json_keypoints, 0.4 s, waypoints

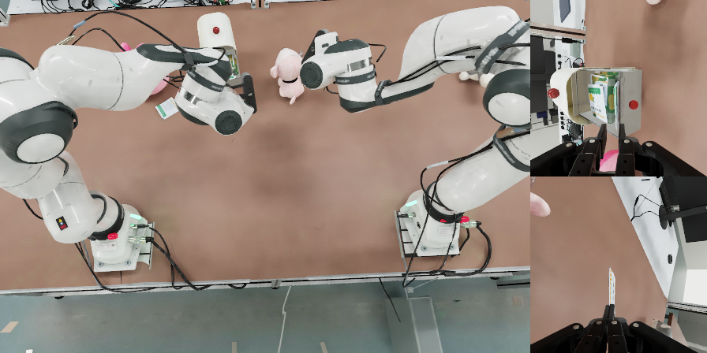R 485 -281 238, 65 -49 -58, 40 -42 81, 1. L 422 154 203, 78 13 -62, -61 -10 -79, 18. Camera -276 21 1161, 35 0 -94, -4 -100 -2
{"right": {"points": [407.1, -222.3, 307.4, 480.7, -277.0, 229.3, 489.1, -285.8, 246.2]}, "left": {"points": [329.3, 137.9, 277.0, 410.8, 152.0, 188.0, 433.9, 155.9, 217.9]}}

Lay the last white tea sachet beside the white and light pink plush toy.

{"right": {"points": [431.8, -298.1, 269.6, 497.3, -365.6, 194.5, 503.0, -375.5, 211.1]}, "left": {"points": [362.6, 148.5, 246.9, 444.0, 162.8, 157.8, 467.3, 166.6, 187.9]}}
